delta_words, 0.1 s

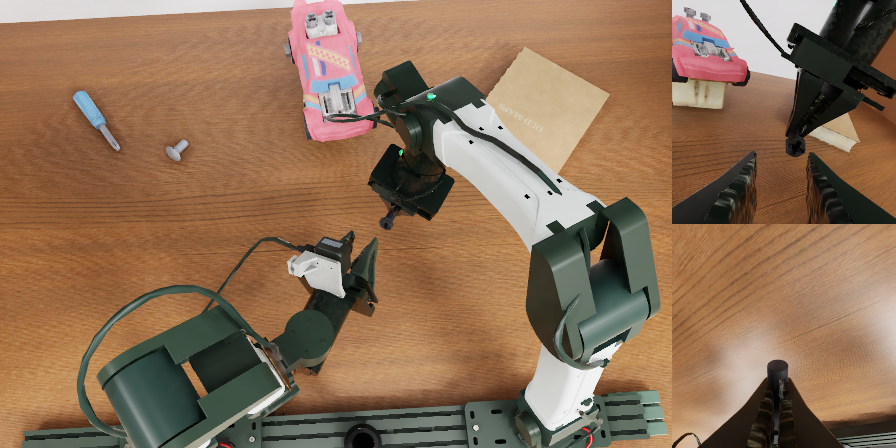R 80 778 302, -17 98 -10, 85 10 -51, 10. L 27 758 240, 44 9 89, 86 -33 -39, 35. Camera 886, -1 94 33, 100 1 0

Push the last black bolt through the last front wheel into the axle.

R left 11 up 17 away 8 tipaway 2 tipleft 2 close 7 L right 0 open 1
